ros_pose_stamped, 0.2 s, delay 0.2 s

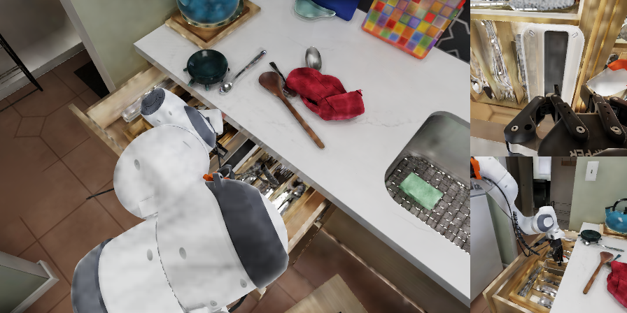R 614 -210 120, -5 -40 -91, 95 28 -17, 42. Camera 167 -13 952, 43 -24 -87, -51 -86 -2
pose: {position: {x: 0.6140, y: -0.2101, z: 0.1199}, orientation: {x: 0.573, y: 0.793, z: -0.180, w: 0.101}}
gripper: {position: 0.0416}

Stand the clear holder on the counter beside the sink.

pose: {position: {x: 0.6178, y: -0.2069, z: 0.1160}, orientation: {x: 0.582, y: 0.791, z: -0.165, w: 0.093}}
gripper: {position: 0.0000}
